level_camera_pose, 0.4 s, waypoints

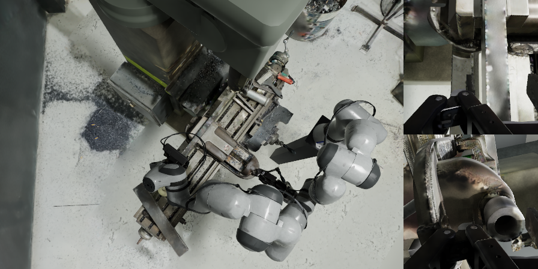R 309 1395 50, -79 0 61, 13 -98 17, 46. L -104 1322 138, 35 82 45, 79 0 -61, 53. Camera 1410, 0 98 18, 100 0 0
R577849263421500561513402517046 L474830285535582545579500439053

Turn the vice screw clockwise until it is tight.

R577849262421500561508401511046 L474831285535582546580499440054
